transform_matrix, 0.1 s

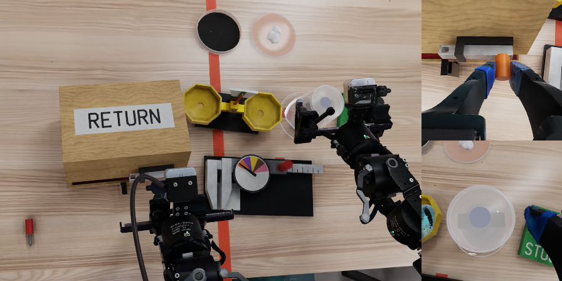R 384 -166 91, 75 8 -65, 11 -99 0, 89. L 240 109 88, 70 6 -71, 9 -100 1, 14. Camera 152 207 873, 20 -20 -96, -4 -98 20
right matrix: 0.650 0.107 0.752 0.384 0.070 -0.994 0.080 -0.166 0.757 0.001 -0.654 0.091; gripper: 0.089
left matrix: 0.711 0.090 0.697 0.240 0.069 -0.996 0.058 0.109 0.699 0.007 -0.715 0.088; gripper: 0.014

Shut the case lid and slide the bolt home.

right matrix: 0.650 0.107 0.752 0.384 0.071 -0.994 0.081 -0.166 0.756 0.001 -0.654 0.091; gripper: 0.090
left matrix: 0.714 0.098 0.693 0.233 0.071 -0.995 0.068 0.109 0.697 0.000 -0.717 0.060; gripper: 0.008
